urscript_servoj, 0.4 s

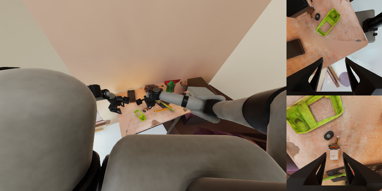R joints -38 20 -64 -94 -41 42 -78, 482 1 33, 0 0 -100, 95 33 0, 46. L joints -46 74 -66 -114 5 11 -54, 401 210 96, -4 -34 -94, -99 13 0, 62. Torso joints 479. Base. Camera 62 58 599, 70 -1 -72, 0 -100 2
servoj([-0.6694, 0.3440, -1.1254, -1.6398, -0.7135, 0.7305, -1.3694]) # right
rq_move(124) # right
servoj([-0.8111, 1.2931, -1.1526, -1.9880, 0.0932, 0.1955, -0.9358]) # left
rq_move(79) # left
set_torso([0.479])
set_base([0.000, 0.000, 0.0000])

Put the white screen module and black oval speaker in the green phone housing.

servoj([-0.6513, 0.3387, -1.1302, -1.6211, -0.7202, 0.7309, -1.3543]) # right
rq_move(123) # right
rq_move(78) # left
